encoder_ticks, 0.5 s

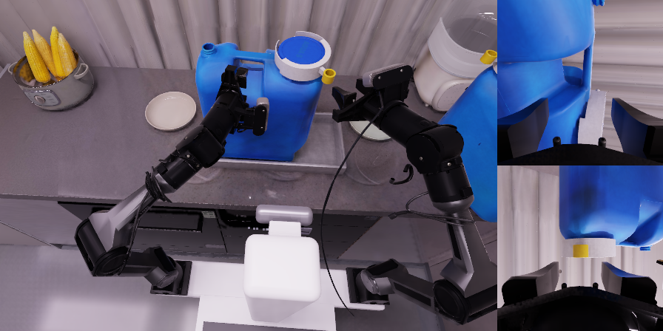R joints 23 67 -92 6 46 -4, 312 -149 421, 87 41 -28, -43 90 0, 54. L joints -48 78 -88 51 43 40, 346 85 392, 94 -27 -19, 18 -5 98, 65. Camera -155 43 857, 52 3 -85, 4 -100 -1
2306,2812,1001,2113,2568,2001,54,1500,2933,1047,2626,2535,2505,65

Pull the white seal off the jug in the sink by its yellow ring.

2306,2834,997,2113,2570,2001,53,1500,2934,1046,2626,2535,2505,66
